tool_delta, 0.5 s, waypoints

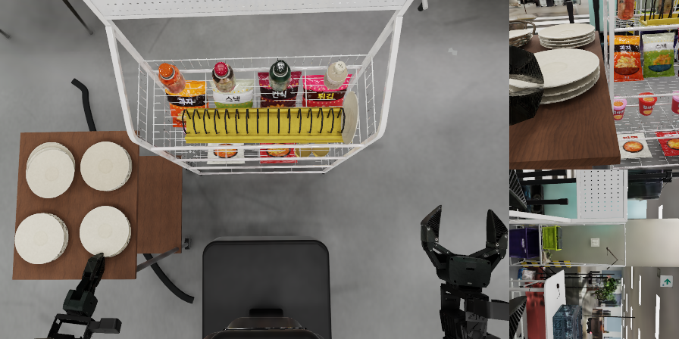R 400 733 10, 9 1 100, 100 0 -9, 94. L -505 1070 -160, 8 56 83, -4 83 -56, 4. Camera 1097, -4 99 10, 100 4 0

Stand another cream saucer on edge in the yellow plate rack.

R500500500 L500475484500500500496
